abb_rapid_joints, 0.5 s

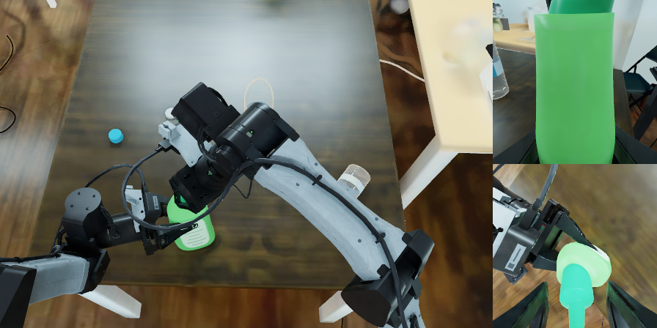R joints 50 127 139 -81 -18 6, 276 98 232, -1 47 -89, 73 -60 -32, 51. L joints -9 90 18 56 63 9, 271 114 136, 29 -95 -12, -95 -30 8, 40. Camera 2 1 883, 45 1 -89, 3 -100 1
T_ROB_R: MoveAbsJ [49.7,126.5,139.0,-80.8,-17.7,5.9], vmax, fine, tool0;
T_ROB_R: g_MoveTo 51.4;
T_ROB_L: MoveAbsJ [-9.2,89.9,18.3,55.9,63.4,9.4], vmax, fine, tool0;
T_ROB_L: g_MoveTo 40.4;

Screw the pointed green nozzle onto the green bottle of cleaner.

T_ROB_R: MoveAbsJ [43.5,116.0,126.0,-69.8,-26.6,2.8], vmax, fine, tool0;
T_ROB_R: g_MoveTo 89.4;
T_ROB_L: MoveAbsJ [-10.1,88.4,15.9,58.5,62.0,12.1], vmax, fine, tool0;
T_ROB_L: g_MoveTo 30.1;
